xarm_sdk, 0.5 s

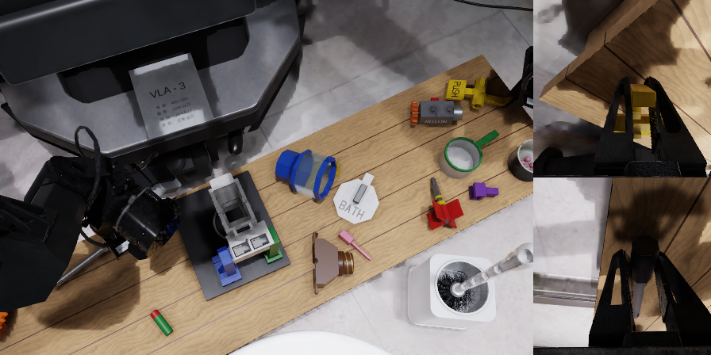R 179 -145 166, 6 -20 -98, 94 34 -1, 17. L 177 523 167, -12 -15 -98, 81 -59 -1, 12. Camera 427 4 912, -33 12 -94, 34 94 0
right.set_servo_cartesian([179.0, -145.0, 165.6, -179.1, 12.1, 110.2])
right.set_gripper_position(141)
left.set_servo_cartesian([177.4, 523.3, 167.4, -179.6, 10.8, 54.2])
left.set_gripper_position(97)

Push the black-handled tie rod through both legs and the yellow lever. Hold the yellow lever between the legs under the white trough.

right.set_servo_cartesian([193.9, -145.9, 194.3, -179.9, 3.1, 80.0])
right.set_gripper_position(0)
left.set_servo_cartesian([182.9, 527.5, 292.4, -179.7, 10.1, 54.2])
left.set_gripper_position(0)
